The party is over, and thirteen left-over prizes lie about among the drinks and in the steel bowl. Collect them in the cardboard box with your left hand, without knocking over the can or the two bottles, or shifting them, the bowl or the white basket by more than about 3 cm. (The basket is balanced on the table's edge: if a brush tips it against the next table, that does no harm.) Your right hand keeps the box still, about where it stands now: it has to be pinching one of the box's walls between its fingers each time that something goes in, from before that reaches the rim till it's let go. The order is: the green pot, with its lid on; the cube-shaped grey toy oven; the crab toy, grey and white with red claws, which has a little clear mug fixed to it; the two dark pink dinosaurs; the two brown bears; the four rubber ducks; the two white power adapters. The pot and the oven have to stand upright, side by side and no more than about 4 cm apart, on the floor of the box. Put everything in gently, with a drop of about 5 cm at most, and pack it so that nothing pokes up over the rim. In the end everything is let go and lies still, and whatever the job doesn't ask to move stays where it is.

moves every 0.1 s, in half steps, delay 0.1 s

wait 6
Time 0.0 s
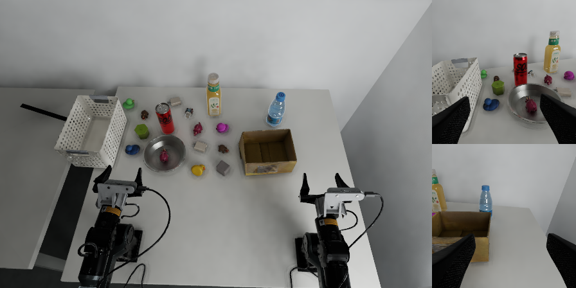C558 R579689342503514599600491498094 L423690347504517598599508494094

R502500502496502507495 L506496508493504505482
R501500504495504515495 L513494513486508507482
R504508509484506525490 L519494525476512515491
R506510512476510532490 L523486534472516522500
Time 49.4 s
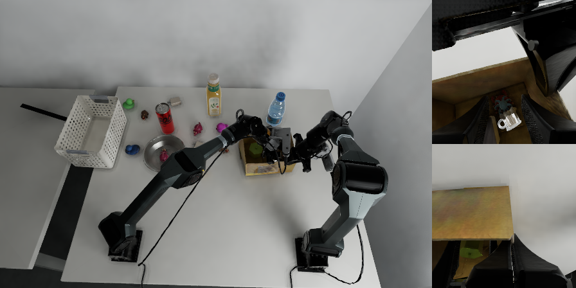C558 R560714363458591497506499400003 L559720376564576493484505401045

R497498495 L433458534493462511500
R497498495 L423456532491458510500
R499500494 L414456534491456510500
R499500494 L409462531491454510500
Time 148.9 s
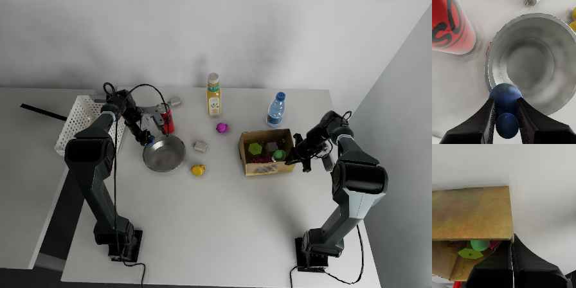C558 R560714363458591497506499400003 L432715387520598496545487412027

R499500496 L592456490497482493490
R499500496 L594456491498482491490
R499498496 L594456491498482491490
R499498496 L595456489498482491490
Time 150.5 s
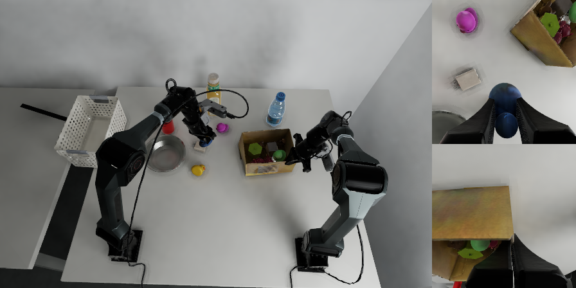C558 R560714363458591497506499400003 L487702380530595497572475436027

R499500496 L596464491502480490490
R499500496 L596466493504480491490
R499498496 L594464491504480491490
R499498496 L596464491505480489490
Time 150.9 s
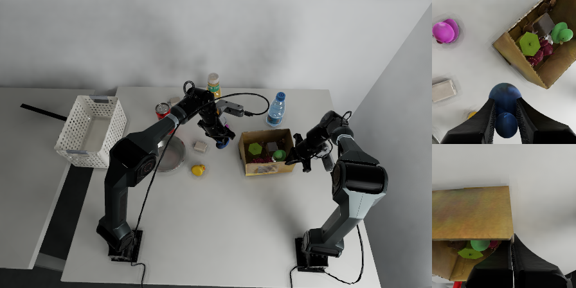C558 R560714363458591497506499400003 L504700377533594498579471445026

R497500495 L596464491505480487490
R497498495 L594466491505480487490
R499498496 L596466493505480485490
R499500496 L596470493505480485490
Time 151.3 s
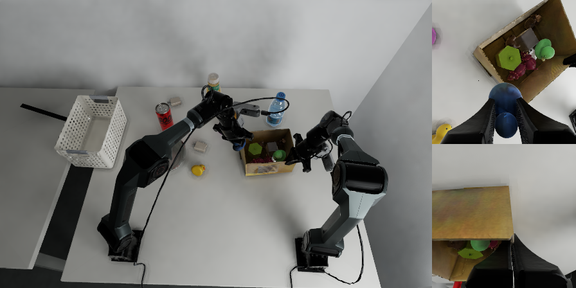C558 R560714363458591497506499400003 L516700375535594501583469453026

R499498496 L592472494505480485490
R499498496 L568470497505486485490
R499500496 L556474498505488487490
R499500496 L549474501507488487490
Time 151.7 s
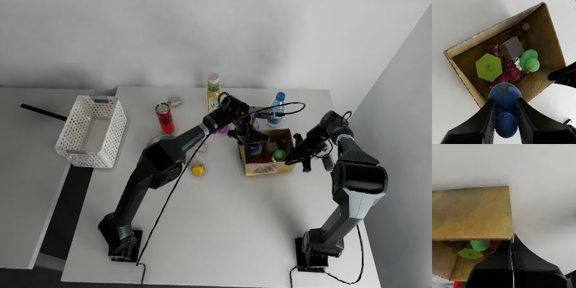C558 R560714363458591497506499400003 L530703373537593502586466463026

R499498496 L549472503507488487490
R499498496 L547470502509490486490
R499500496 L540464505509492486490
R497500495 L533460508509494486490
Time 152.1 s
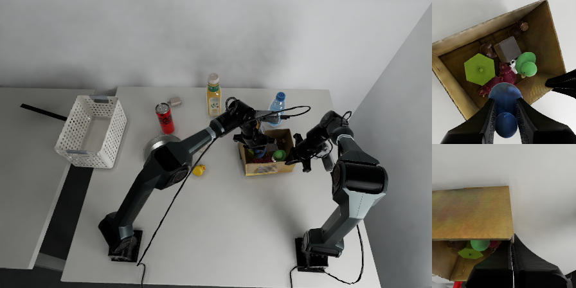C558 R560714363458591497506499400003 L535707372537593502588466468026

R497498495 L531458509511494486490
R499500496 L529460507511494486490
R499500496 L530462505509494486490
R499498496 L531462507509494486490
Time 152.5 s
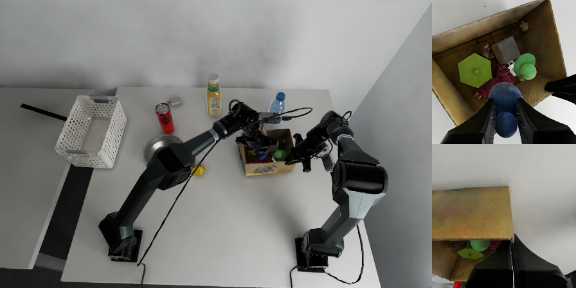C558 R560714363458591497506499400003 L538709372537593503589465471026

R499498496 L527460508509496486490
R499500496 L525454508511498486490
R499500496 L523448509513498487490
R499498496 L521444509513498487490
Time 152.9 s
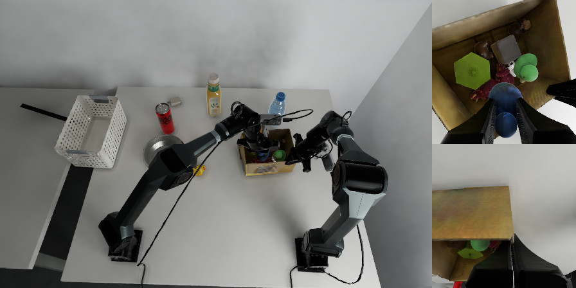C558 R560714363458591497506499400003 L539711371537593502590465472026

R499498496 L521444509511498486490
R499498496 L519446508511498486490
R499500496 L515454507511500488490
R499500496 L509464504508500492490
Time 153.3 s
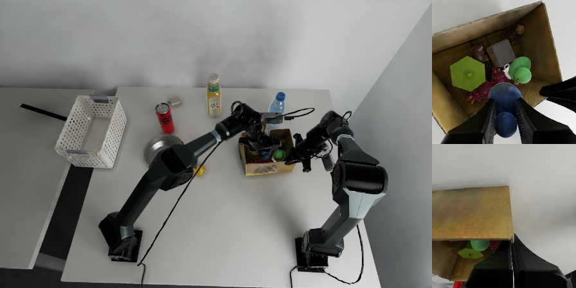C558 R560714363458591497506499400003 L540709372539592504589464472026

R499498496 L505474503506500493490
R499498496 L502484502
R497498495 L502494502
R497500495
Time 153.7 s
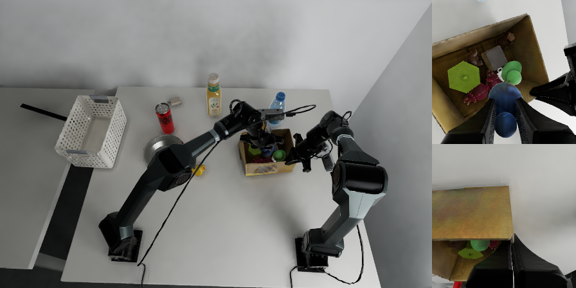C558 R560714363458591497506499400003 L542704373543590508587461471026

R499500496 L498506500
R499498496 L498506500
R499498496 L498506500
R499500496
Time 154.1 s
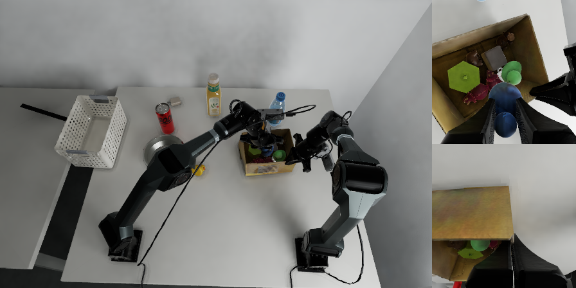C558 R560714363458591497506499400003 L542704373543590508587461471026

R499500496
R499498496
R499500496
R497498495
R499498496
R499500496
R497500495
R497498495
R499498496
R499500496
R499500496 L500514508499490504490
R499500496 L498528516498480508490
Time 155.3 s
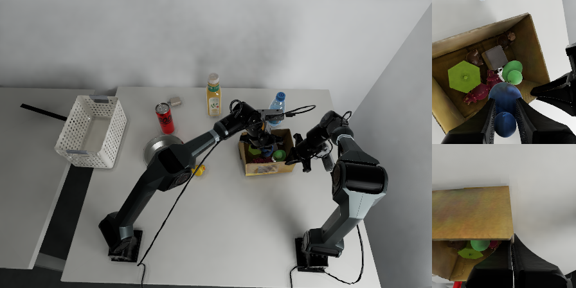C558 R560714363458591497506499400003 L542704373543590508588461471025

R499498496 L502540517496470509490
R499498496 L507552514491466510490
R499500496 L509558504490466510490
R499500496 L507556497488468509490
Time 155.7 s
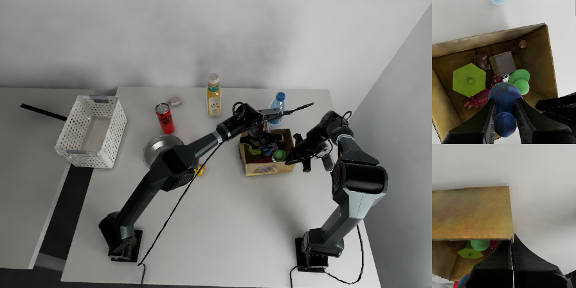C558 R560714363458591497506499400003 L542709375538592512592463486025

R499498496 L502552492487472511490
R499498496 L498546491489474512490
R499500496 L494538488489478512490
R499500496 L491534488491480512490
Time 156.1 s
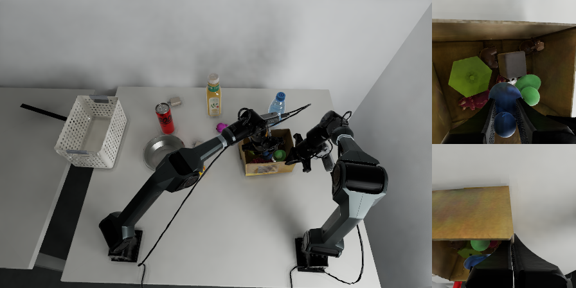C558 R560714363458591497506499400003 L543716375533594512594466504025

R499498496 L492530490493484511490
R499500496 L494528492493486511490
R497498495 L493526494496490509490
R499498496 L493524494498494510490
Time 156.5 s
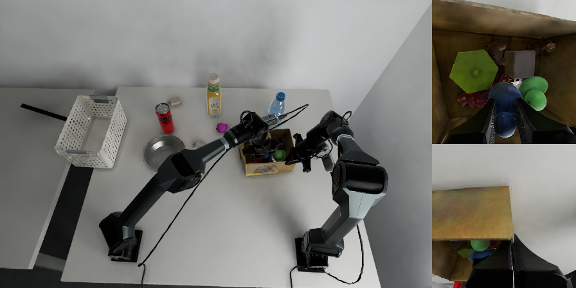C558 R560714363458591497506499400003 L543718374530595512594468513025

R499500496 L493518494498498508525
R499500496 L493516494498500508525
R499498496 L493516496500500508520
R499498496 L493516496500500508500
